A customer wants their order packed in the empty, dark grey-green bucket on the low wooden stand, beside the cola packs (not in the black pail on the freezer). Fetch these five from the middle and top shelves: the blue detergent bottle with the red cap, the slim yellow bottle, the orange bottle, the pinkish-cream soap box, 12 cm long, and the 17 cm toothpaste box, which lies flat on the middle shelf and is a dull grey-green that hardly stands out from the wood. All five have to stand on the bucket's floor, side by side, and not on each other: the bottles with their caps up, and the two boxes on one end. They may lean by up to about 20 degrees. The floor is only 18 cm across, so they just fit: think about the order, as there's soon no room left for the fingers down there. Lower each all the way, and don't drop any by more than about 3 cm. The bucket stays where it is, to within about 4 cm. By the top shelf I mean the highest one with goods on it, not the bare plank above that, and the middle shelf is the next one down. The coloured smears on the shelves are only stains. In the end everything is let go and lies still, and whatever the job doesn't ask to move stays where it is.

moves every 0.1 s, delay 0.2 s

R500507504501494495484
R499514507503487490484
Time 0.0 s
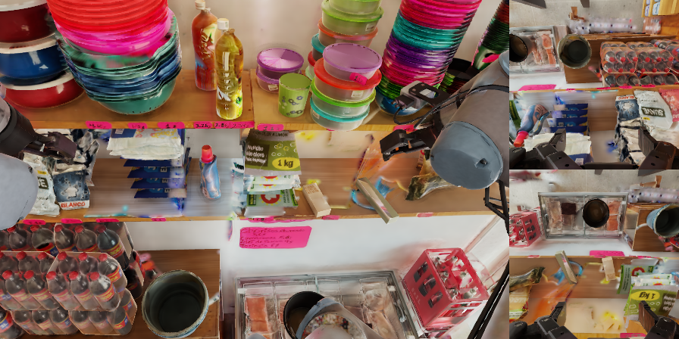C545 R585612380495588547400499492088 L406614370496589545400497497087

R499526514505476482484
R498536519506468476490
R497544524507461470500
R496550527508456466500
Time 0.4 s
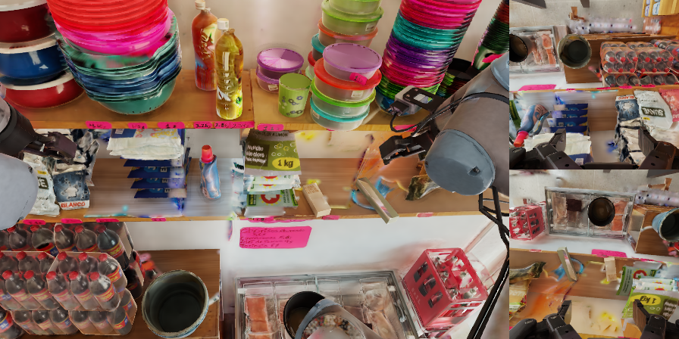C545 R585616382498587549402509480072 L406614370496589545400497497087

R495554529509454464500
R495557530509452463500
R494559530509452462500
R493560530509452462500
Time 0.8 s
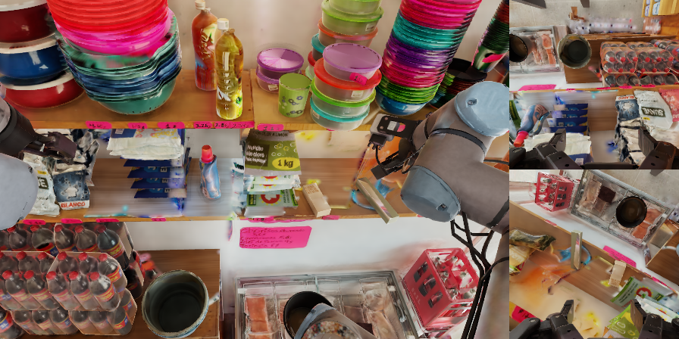C545 R584628389502583556422537449072 L406614370496589545400497497087

R492560530509452461500
R492561530509452461500
R491561529509452461500
R491561529509452460500
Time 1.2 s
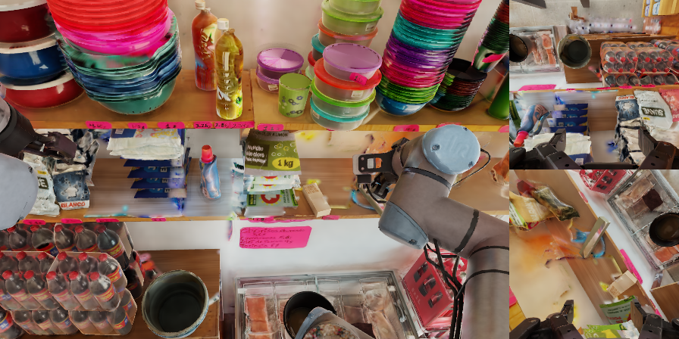C545 R583642396503577564463561430072 L406614370496589545400497497087

R490561528509452460500
R489561527509453460500
R489560526509453460500
R488560524509453460500
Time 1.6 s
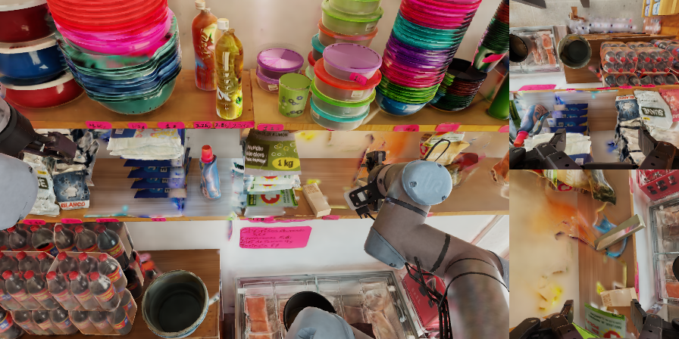C545 R581657403500570571514571431072 L406614370496589545400497497087

R488560523509453460500
R488560522510454459500
R489560519511454459500
R488560517511455459500
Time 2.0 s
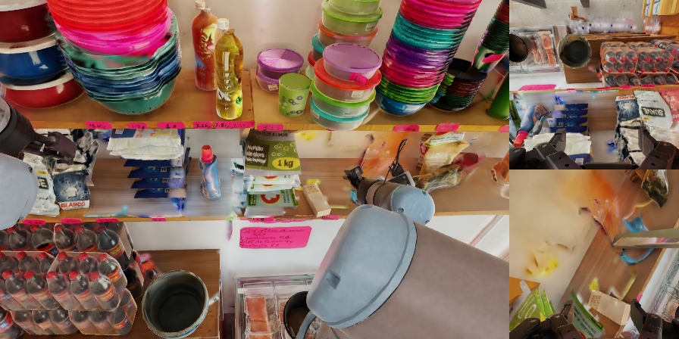C545 R578671410493565576561563452072 L406614370496589545400497497087

R488560512512455459500
R487559509513456458500
R487555502514459460500
R487551496514461463500
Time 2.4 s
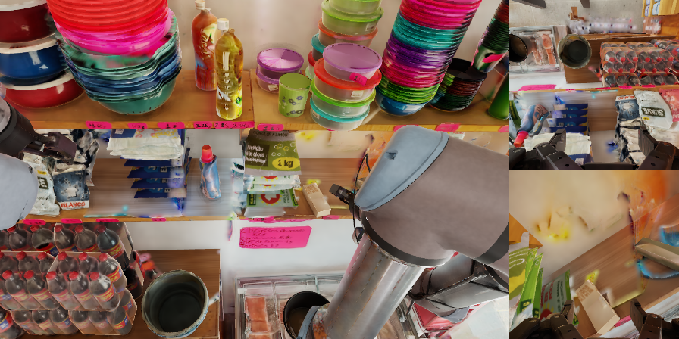C545 R575686414485560578591540487072 L406614370496589545400497497087

R489542489513468468500
R490534485511473473500
R493523487508482481500
R495514490505489488500
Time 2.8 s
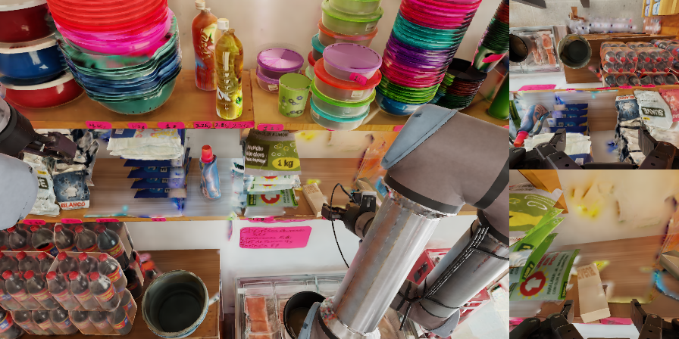C545 R572697413478556580597511519072 L406614370496589545400497497087

R497507494503494494500
R499503497501497497500
R500501499
R500501499
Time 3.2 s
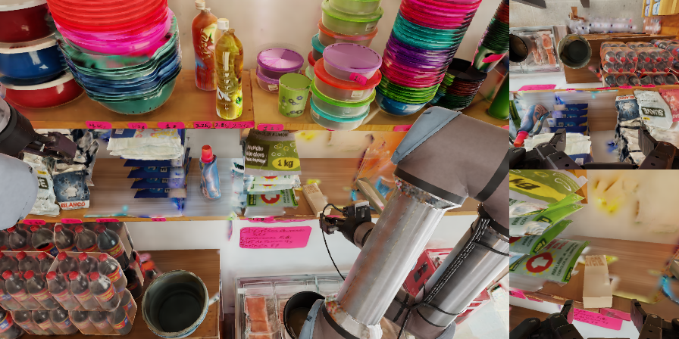C545 R571701410476555580596501529072 L406614370496589545400497497087

hold
hold
hold
hold
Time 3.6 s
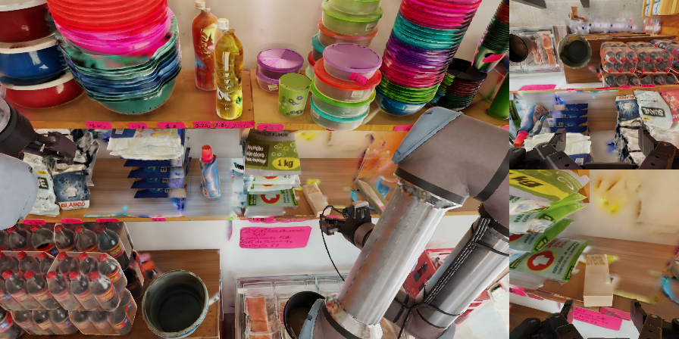C545 R571701410476555580596500529072 L406614370496589545400497497087

R496507509
R493513518
R490519527
R487523533
R488523533
R489521531
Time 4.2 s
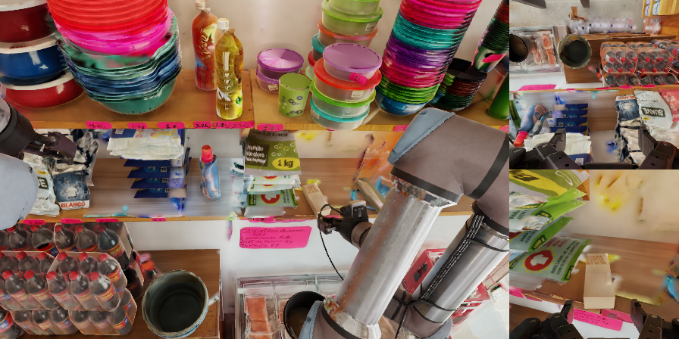C545 R569704414475555580596500529072 L406614370496589545400497497087

R491517526
R493514522
R495509515
R497505510
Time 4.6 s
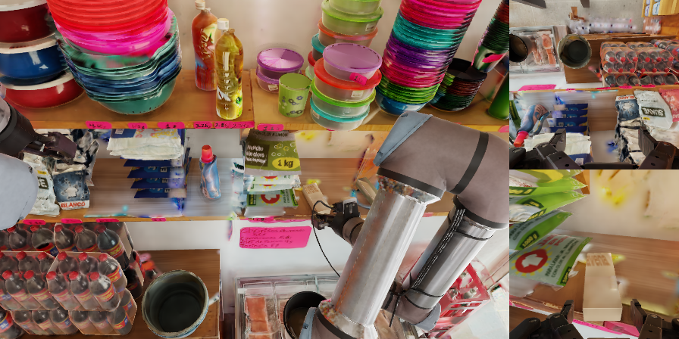C545 R567709421475555580596500529072 L406614370496589545400497497087

R498503506
R499501504
R499500502
hold
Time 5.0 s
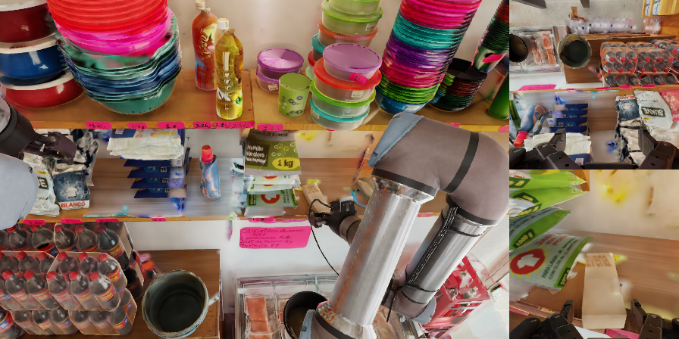C545 R566711423475555580596500529072 L406614370496589545400497497087

hold
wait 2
R500500500501499500460
R500500500500499500460
R500500500500499500460
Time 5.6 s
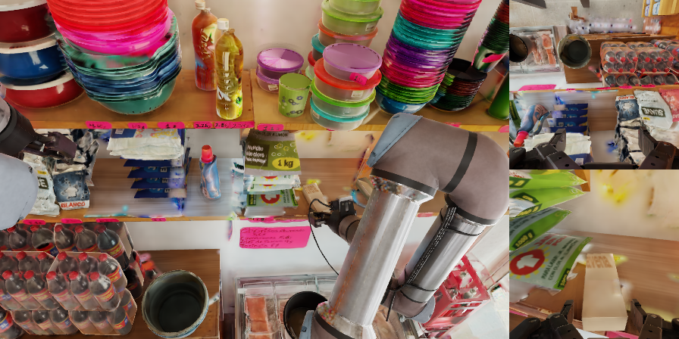C545 R566711423476555580596500529072 L406614370496589545400497497087

hold
R501500500500500500460
R501499500500500500460
R501499500500501500460
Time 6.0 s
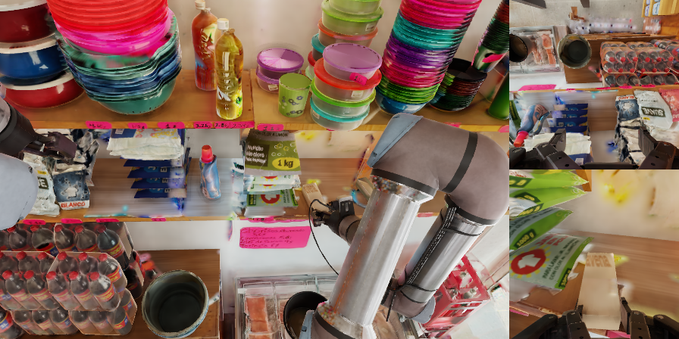C545 R566711423475555580595500530046 L406614370496589545400497497087

R501499500500501500460
hold
hold
hold
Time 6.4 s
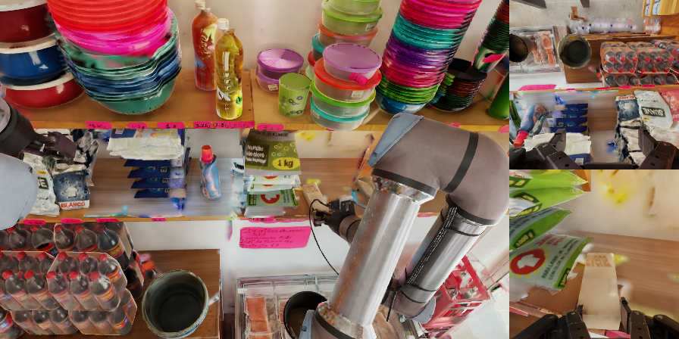C545 R566711424475555580596500530046 L406614370496589545400497497087

hold
hold
hold
hold
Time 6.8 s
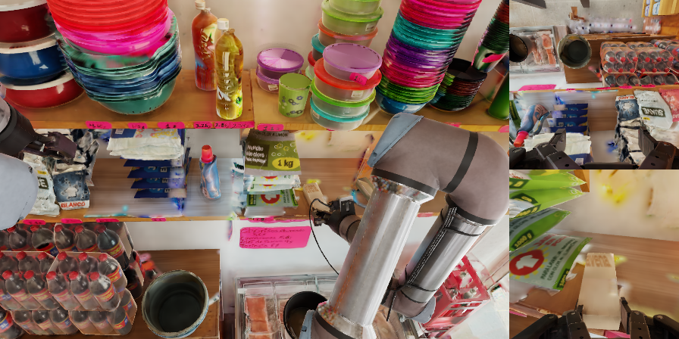C545 R566710423475555580596500529046 L406614370496589545400497497087

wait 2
R502491494
R504482488
R504469477498504502490
R503460467495509503490
R494458464490519507490
R486460463486527510490
R474466462484536515490
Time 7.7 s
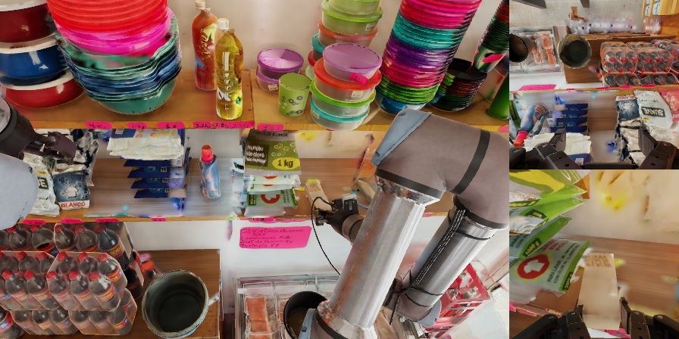C545 R567703418478556580597502525046 L406614370496589545400497497087

R465470460483543518490
R458478455484547521490
R453483451486549523490
R448492447488548525490
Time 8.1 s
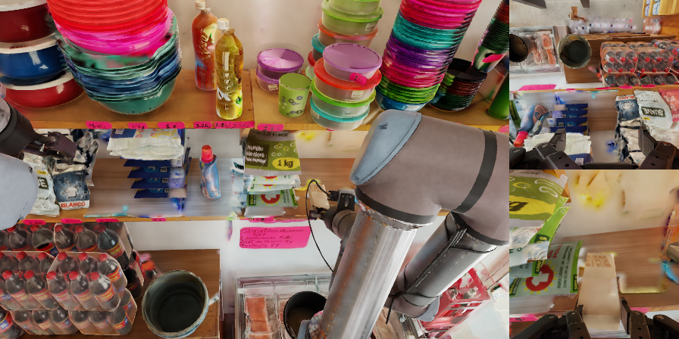C545 R560695409494566575599516494046 L406614370496589545400497497087

R444499446491547526490
R439509449493545527490
R435518454494543528490
R429532463495542530490
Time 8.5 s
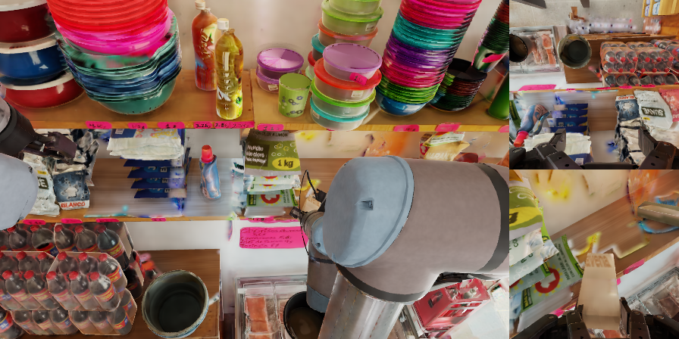C545 R547694396507575566583533454046 L406614370496589545400497497087

R424542471495541532490
R418555483495541533490
R414564492495541533490
R412570501496540533490
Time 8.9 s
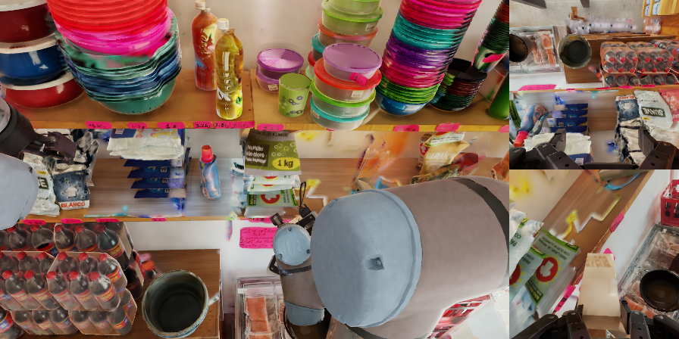C545 R530702387509580559551547428046 L406614370496589545400497497087

R412575507496539532490
R412577512497538531490
R413579515498537531490
R413579518498537530490
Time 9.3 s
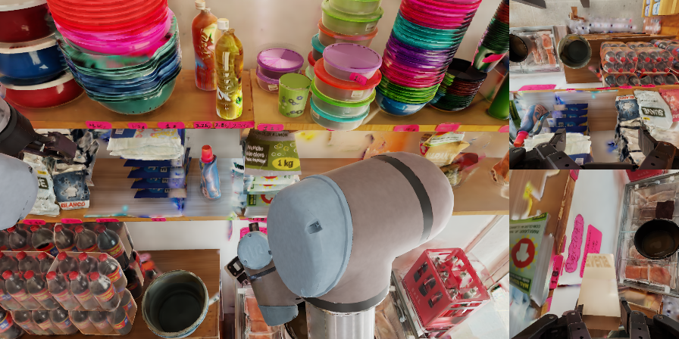C545 R509718387505585553511552415046 L406614370496589545400497497087

R414580519499537529490
R414580521499537529490
R415581522499537529490
R415581524499536529490
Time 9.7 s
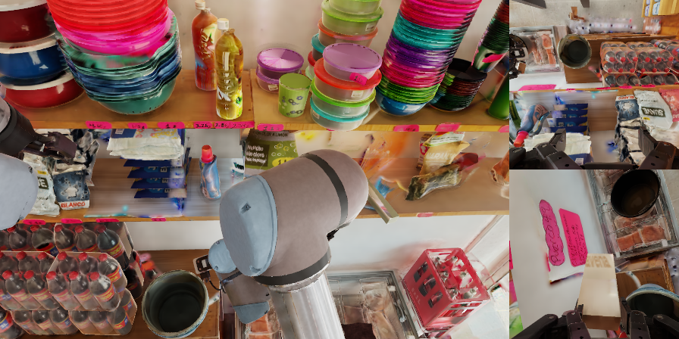C545 R491734390500586551477549416046 L406614370496589545400497497087

R416581525499536529490
R416580526499537529490
R416580528499537529490
R418577528499537529490
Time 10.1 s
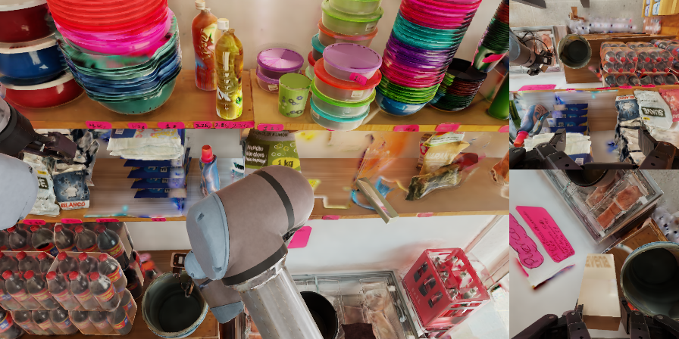C545 R468756396494586550438536430046 L406614370496589545400497497087

R421575529499536528490
R430565527498532525490
R439557524498528523490
R452545520498523518490
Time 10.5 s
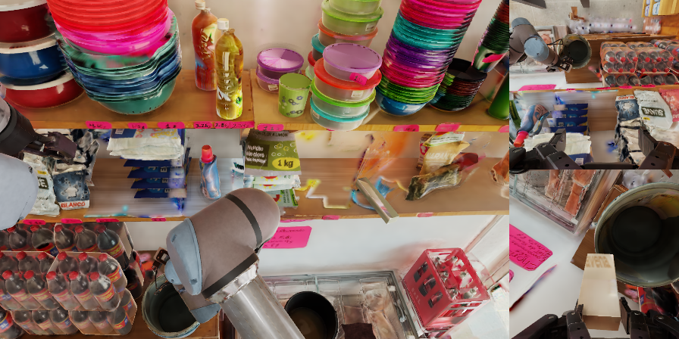C545 R448774402489585552413517453046 L406614370496589545400497497087

R462536516499519515490
R475525511499513510490
R484516507499508506490
R492510504500504503490
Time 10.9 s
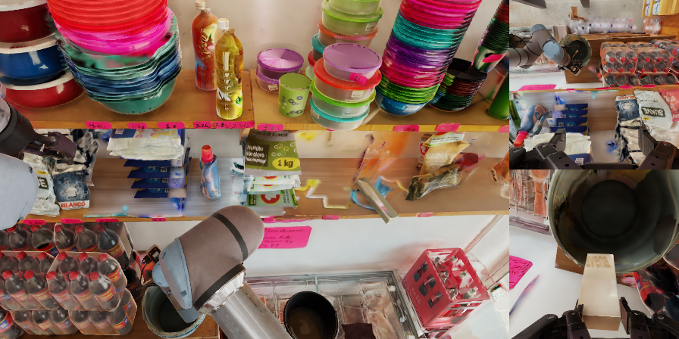C545 R436784407486584553405503470046 L406614370496589545400497497087

R496506502
R499503501
R500502500
hold
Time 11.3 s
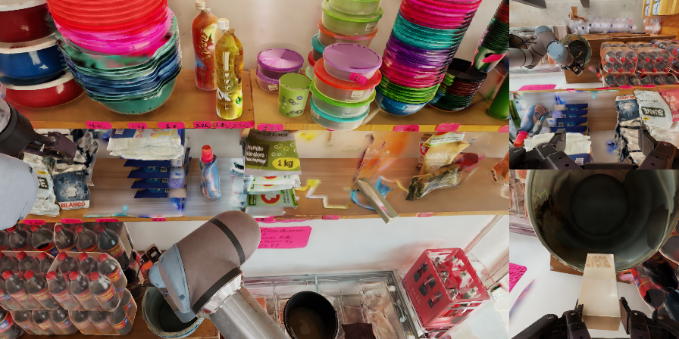C545 R434786407486584553404500473046 L406614370496589545400497497087

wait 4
R498514496
R496528493
R495549494
R496565496
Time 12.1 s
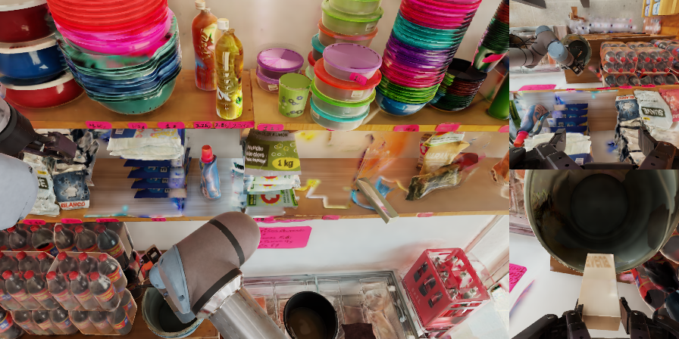C545 R434788407486584553404500473046 L406614370496589545400497497087

R497577500
R498583502
R498580504
R499575504
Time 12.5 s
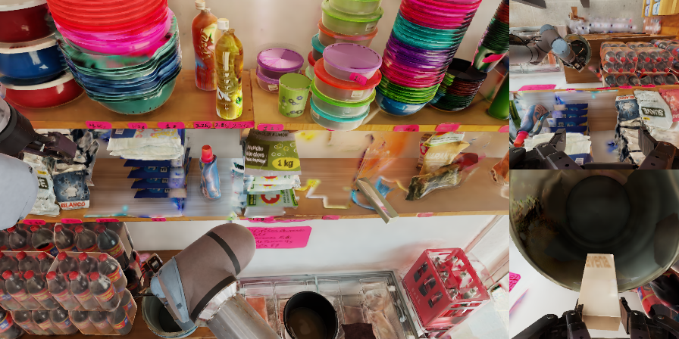C545 R433804406486584553404500473046 L406614370496589545400497497087

R500565504
R500558504
R501548504
R501541504
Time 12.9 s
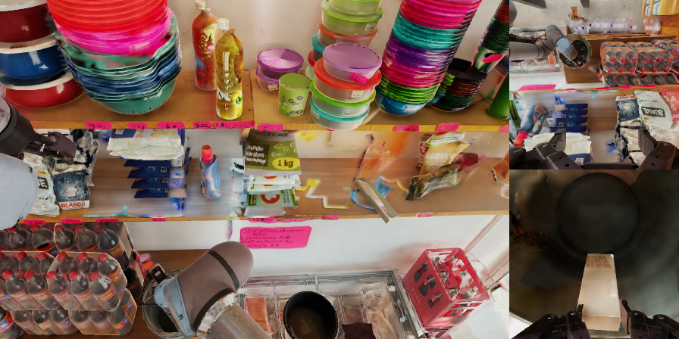C545 R432821407486583553404500473046 L406614370496589545400497497087

R501534503
R501529503
R501524503
R501521502
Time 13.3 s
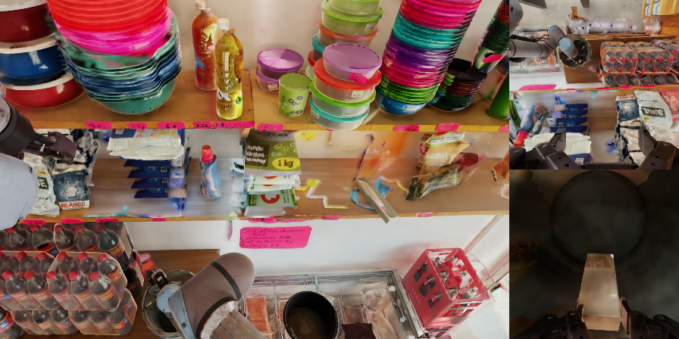C545 R432831408486583553404500473046 L406614370496589545400497497087

R501515502
R501510501
R501506501
R501503501
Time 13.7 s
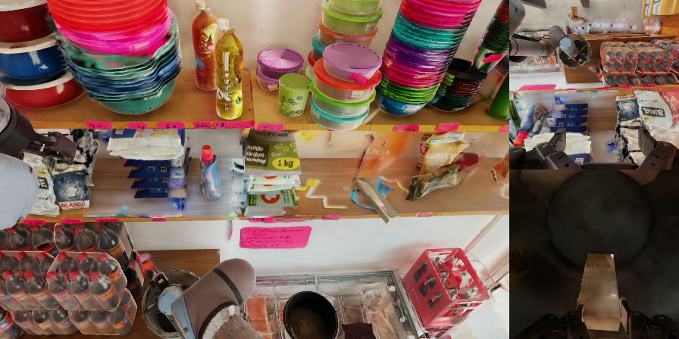C545 R432835408486583553404500473046 L406614370496589545400497497087

R501502501
hold
hold
hold
